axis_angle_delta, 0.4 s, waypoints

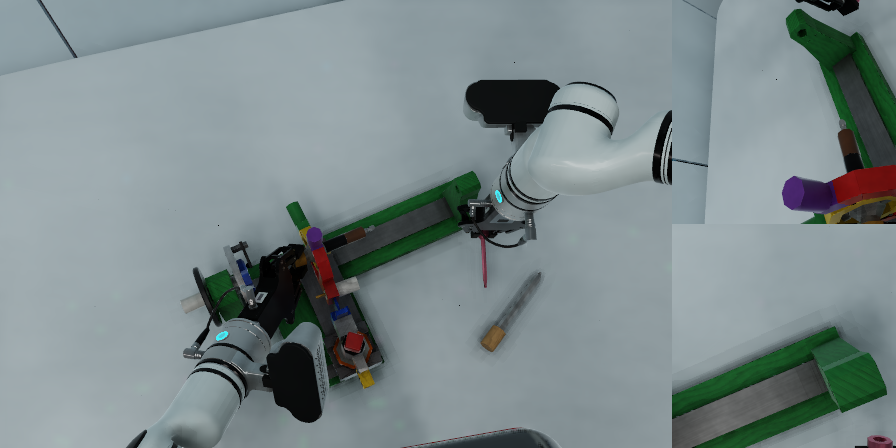R 327 -197 78, 4 7 -100, -25 -96 -8, 13. L 342 36 100, 62 -49 -62, -69 5 -73, 21. Camera 112 49 1063, 26 -7 -96, -26 -97 0

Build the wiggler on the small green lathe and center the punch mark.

right position: 0.8 1.5 1.3; rotation: 0.03 -0.10 0.99 17.2; gripper: 0.0
left gripper: 0.0
